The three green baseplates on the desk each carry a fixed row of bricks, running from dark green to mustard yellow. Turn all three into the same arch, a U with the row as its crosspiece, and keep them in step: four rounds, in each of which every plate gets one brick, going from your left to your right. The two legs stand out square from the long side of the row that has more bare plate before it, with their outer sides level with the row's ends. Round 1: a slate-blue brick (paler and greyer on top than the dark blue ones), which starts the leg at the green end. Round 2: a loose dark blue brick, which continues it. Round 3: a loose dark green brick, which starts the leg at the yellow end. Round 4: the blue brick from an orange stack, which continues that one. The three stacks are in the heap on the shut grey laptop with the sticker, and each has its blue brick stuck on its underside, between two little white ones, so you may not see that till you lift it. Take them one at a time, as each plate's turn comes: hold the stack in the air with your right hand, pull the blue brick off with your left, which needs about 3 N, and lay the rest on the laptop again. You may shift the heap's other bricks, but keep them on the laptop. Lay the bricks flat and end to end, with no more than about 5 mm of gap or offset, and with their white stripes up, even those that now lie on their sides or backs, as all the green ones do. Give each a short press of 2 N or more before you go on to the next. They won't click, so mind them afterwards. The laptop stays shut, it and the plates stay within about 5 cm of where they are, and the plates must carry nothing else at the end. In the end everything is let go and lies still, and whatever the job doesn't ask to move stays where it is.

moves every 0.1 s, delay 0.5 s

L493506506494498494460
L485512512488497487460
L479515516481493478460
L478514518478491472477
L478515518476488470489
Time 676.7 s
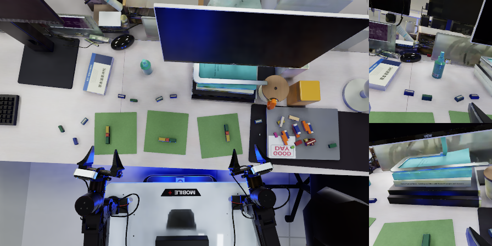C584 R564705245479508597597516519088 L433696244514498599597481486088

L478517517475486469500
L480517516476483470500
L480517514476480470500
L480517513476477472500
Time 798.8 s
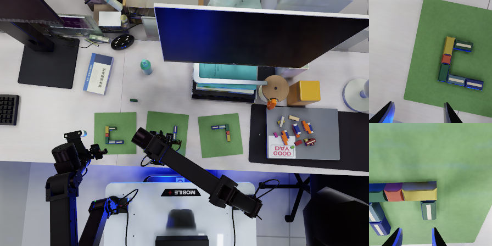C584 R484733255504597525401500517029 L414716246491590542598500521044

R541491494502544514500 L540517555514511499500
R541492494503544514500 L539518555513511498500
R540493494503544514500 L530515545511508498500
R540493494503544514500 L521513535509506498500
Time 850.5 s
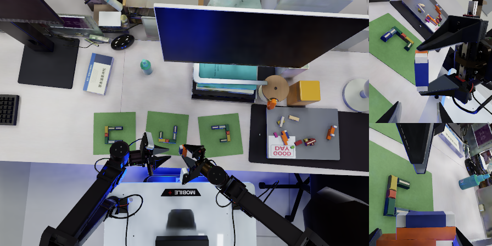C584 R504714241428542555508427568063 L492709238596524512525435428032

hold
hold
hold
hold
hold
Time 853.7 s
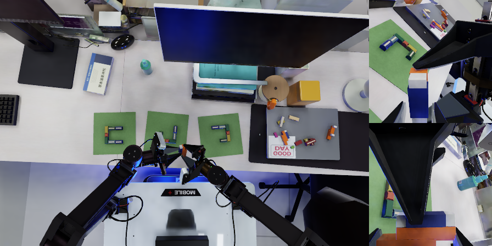C584 R504713241427541555509427567063 L502712239595525518530437428019

L500500500500500500495
L498500499500500500504
L495499499
L492498498
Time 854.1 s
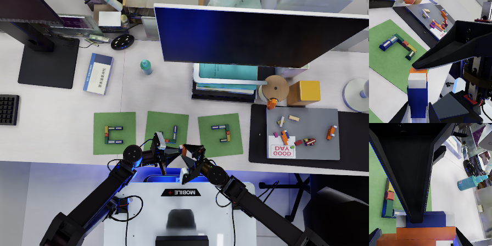C584 R504713241427541555509427567063 L502711239595524518530437428014

L490498498
R503503502 L488499499
R503504502 L487499499
R503503502 L487499498
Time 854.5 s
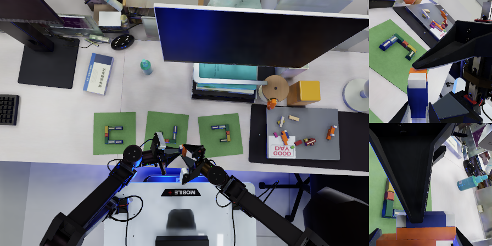C584 R503712241427541554509427567063 L502711239595524518529437428015

R502503501 L488498496
R499501498 L494499495
R498500498 L498500496
R498499498 L500501497
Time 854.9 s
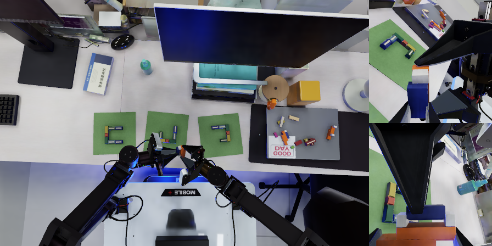C584 R503712241426540554509427567063 L498710239595524519530437428015

R499499499 L500501497
L500501497
L500501497
hold
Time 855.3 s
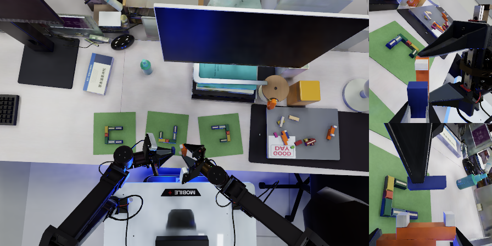C584 R504713241428541555510426567063 L495709239595524520531437428015

hold
hold
hold
R500500500 L492498498
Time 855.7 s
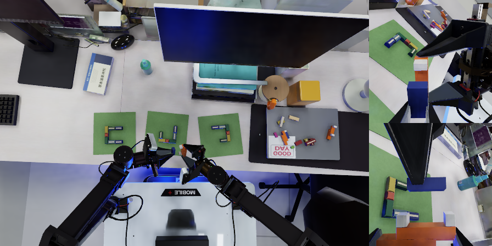C584 R504713241427541555509427567063 L495709238595524519530437428015

L483495497
L476494496
L474495494
L487492497502503500500
L500489502506506499500
R516502500498504499490 L516485509516512496500
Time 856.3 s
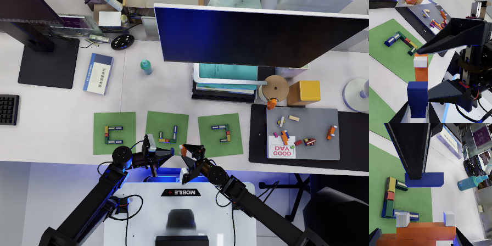C584 R504713241427541555509427567063 L492708238595524519530437428015

R533504500497507498490 L525483513524517493500
R553507500493513497490 L530481514529520490500
R565511499490517497490 L531479514532520489500
R571513499488520497490 L527481512527516491500
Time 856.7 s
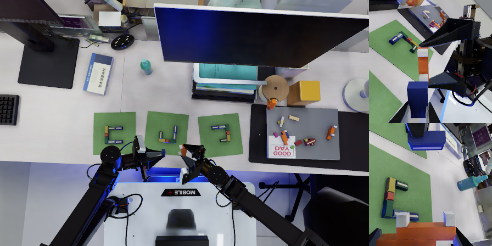C584 R504713241427541555509427567063 L486706237596523518528439426015

R571515498486521497490 L523483510521512493500
R570515496485523498490 L513490505511506496500
R568515495485524499490 L505496501505502498500
R563514495485523501490
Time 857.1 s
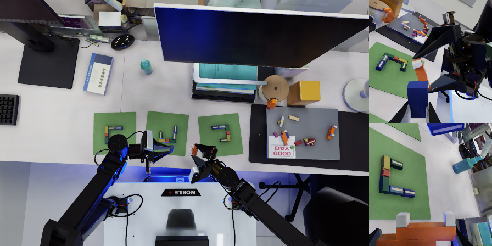C584 R521712242436544563519429568063 L496700243599510499503463407015

R558512495486522502490
R554508496488521503490
R553507496489521504490
R555507496489522505490
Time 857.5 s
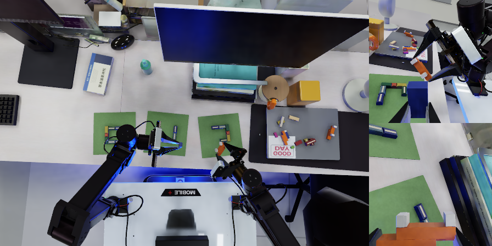C584 R549715243458554573539438568063 L502696245599505491492480402015

R557508496489523506490
R561508497489526507490
R564507498490528508490
R567506498491529509490
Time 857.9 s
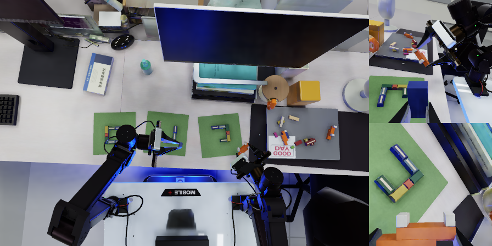C584 R572719242480564574563450560063 L502696245599505491492481402015

R567505499493530510490
R568505499495530511490
R569506499495531511490
R570506499496530510490
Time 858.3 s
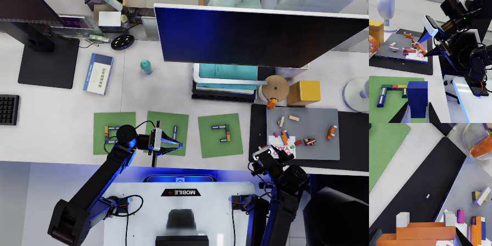C584 R596722242501573568584463539063 L502696245599505491492481402015

R570506498497530510490
R568506498498528510490
R566507498499526510490
R561509498499523509490
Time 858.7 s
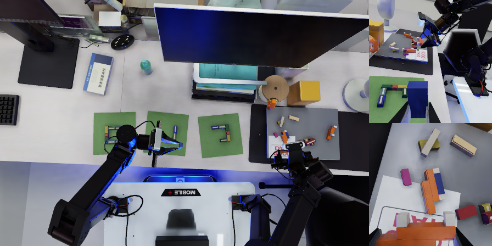C584 R623724241515580558597477507063 L502696245599505491492481402015

R558511497499521508490
R543514497500516507490
R531517496500513506490
R515512498500507504490
